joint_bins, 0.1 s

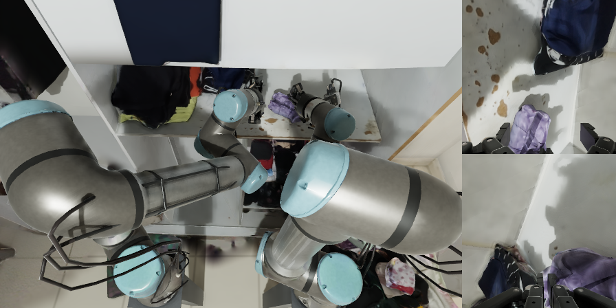R joints 70 -86 136 -191 -61 -125, 583 -177 120, 80 24 -55, -44 -37 -82, 9. L joints 40 -86 124 -174 -73 56, 545 -67 146, 68 -34 -65, 70 1 72, 88. Camera -87 20 842, 51 1 -86, 3 -100 0

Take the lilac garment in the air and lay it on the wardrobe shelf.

121 127 124 148 139 109 0 128 128 128 128 128 128 255
